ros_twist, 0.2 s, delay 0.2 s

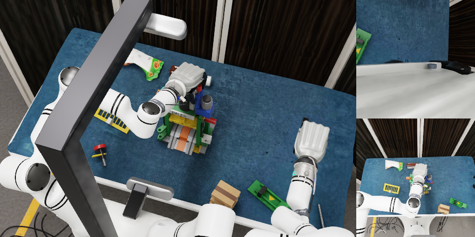R 425 -387 281, 46 30 -84, 88 0 48, 40, tips -14 73 141, -26 129 140, -27 81 80, -45 84 77, -63 89 72. L 466 -56 291, 0 -36 -93, 99 -16 6, 40, tips 11 74 141, 25 130 140, 30 85 81, 49 88 78, 67 93 74. Camera -295 -242 1502, 47 16 -87, 31 -95 0

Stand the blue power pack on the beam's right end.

right_twist: {linear: {x: 0.000, y: 0.000, z: 0.000}, angular: {x: 0.00, y: 0.00, z: 0.00}}
right_gripper: {position: 0.045}
right_thumb: {thumb_x: 0.000, thumb_y: 0.000, thumb_z: 0.000}
right_index: {index_x: 0.000, index_y: 0.000, index_z: 0.000}
right_middle: {middle_x: 0.000, middle_y: 0.000, middle_z: 0.000}
right_ring: {ring_x: 0.000, ring_y: 0.000, ring_z: 0.000}
right_little: {little_x: 0.000, little_y: 0.000, little_z: 0.000}
left_twist: {linear: {x: -0.001, y: -0.009, z: 0.001}, angular: {x: 0.00, y: 0.00, z: 0.00}}
left_gripper: {position: 0.019}
left_thumb: {thumb_x: 0.000, thumb_y: 0.000, thumb_z: 0.000}
left_index: {index_x: 0.000, index_y: 0.005, index_z: 0.001}
left_middle: {middle_x: 0.000, middle_y: 0.000, middle_z: 0.000}
left_ring: {ring_x: 0.000, ring_y: 0.000, ring_z: 0.000}
left_little: {little_x: 0.000, little_y: 0.000, little_z: 0.000}
